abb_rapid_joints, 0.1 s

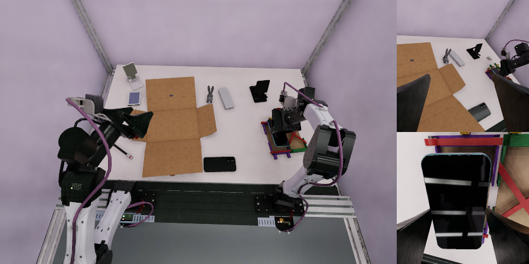R joints -12 96 67 -45 -16 -17, 323 -338 66, 31 22 -92, 15 -97 -18, 72. L joints -5 27 62 -31 21 -24, 174 216 408, 90 -43 7, -42 -83 37, 87. Camera -187 29 930, 49 1 -87, 3 -100 0
T_ROB_R: MoveAbsJ [-12.4,96.3,66.6,-45.1,-16.5,-17.1], vmax, fine, tool0;
T_ROB_R: g_MoveTo 72.3;
T_ROB_L: MoveAbsJ [-4.8,26.9,62.2,-30.8,20.8,-24.1], vmax, fine, tool0;
T_ROB_L: g_MoveTo 87.0;

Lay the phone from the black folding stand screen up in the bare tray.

T_ROB_R: MoveAbsJ [-12.4,96.2,66.4,-44.9,-16.6,-17.1], vmax, fine, tool0;
T_ROB_R: g_MoveTo 31.1;
